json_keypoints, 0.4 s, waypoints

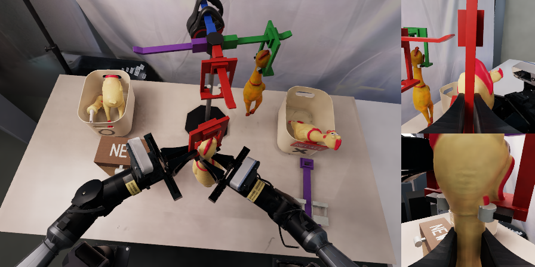R 267 -2 329, 51 86 -1, 86 -51 0, 19. L 252 40 401, 54 -84 4, -84 -55 -1, 8. Camera 53 10 902, 44 2 -90, 9 -100 2
{"right": {"points": [205.5, -105.1, 330.1, 249.9, 8.1, 329.2, 283.7, -12.0, 329.0]}, "left": {"points": [186.8, 140.9, 396.1, 240.4, 32.8, 401.0, 263.9, 48.0, 401.3]}}

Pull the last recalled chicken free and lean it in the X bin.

{"right": {"points": [203.3, -105.5, 330.9, 254.8, 3.4, 330.9, 272.2, -6.7, 330.9]}, "left": {"points": [207.2, 158.3, 391.6, 275.4, 59.1, 392.6, 290.9, 71.8, 392.6]}}
